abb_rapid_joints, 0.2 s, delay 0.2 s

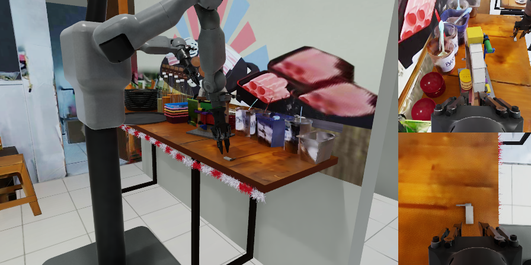R joints 60 66 -135 103 -121 33 29, 422 -297 35, 2 -26 -97, -100 -7 0, 34. L joints -42 -48 74 -58 -50 16 75, 621 187 287, 9 -64 -76, -99 -14 0, 19. Camera -308 -1114 399, 57 78 -25, 81 -58 1
T_ROB_R: MoveAbsJ [60.2,66.2,-134.8,102.6,-120.7,32.9,29.2], vmax, fine, tool0;
T_ROB_R: g_MoveTo 33.8;
T_ROB_L: MoveAbsJ [-41.6,-47.8,73.8,-57.8,-49.5,15.6,74.9], vmax, fine, tool0;
T_ROB_L: g_MoveTo 19.0;

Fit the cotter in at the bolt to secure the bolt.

T_ROB_R: MoveAbsJ [58.9,68.9,-137.4,101.6,-118.0,30.5,26.5], vmax, fine, tool0;
T_ROB_R: g_MoveTo 34.5;
T_ROB_L: g_MoveTo 19.3;
